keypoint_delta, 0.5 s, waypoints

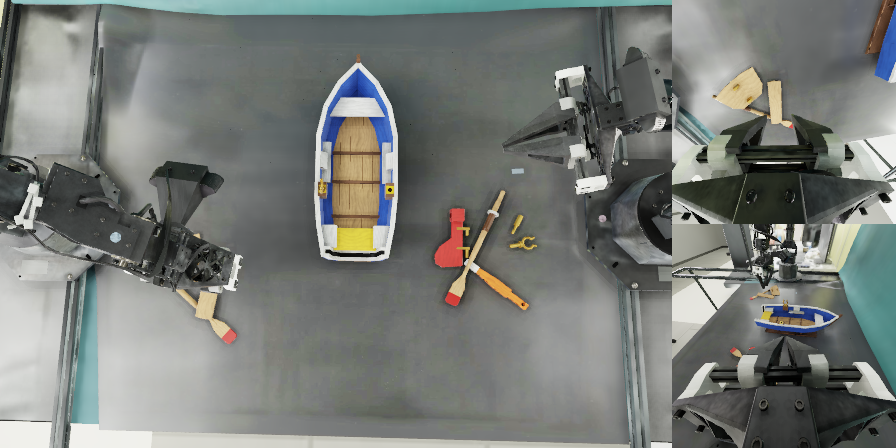R 208 641 217, -93 34 -11, -12 -2 99, 2. L -218 742 60, 8 99 -9, 98 -9 -16, 40. Camera 816, -3 98 18, 100 3 0

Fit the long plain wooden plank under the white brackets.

R500500500500500495499500504 L501515493493504502483498501
